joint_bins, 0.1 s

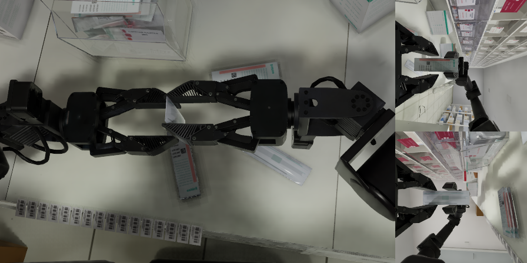R joints 123 -104 -104 -122 111 15 -42, 345 -44 216, 0 100 0, -100 0 0, 36. L joints -49 62 -75 -118 60 -12 -33, 344 -35 172, 1 -100 0, -100 -1 1, 49. Camera 155 -198 856, 24 17 -95, 5 -98 -17

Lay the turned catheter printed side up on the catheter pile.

128 128 128 128 128 128 128 62 128 128 128 128 127 127 128 66
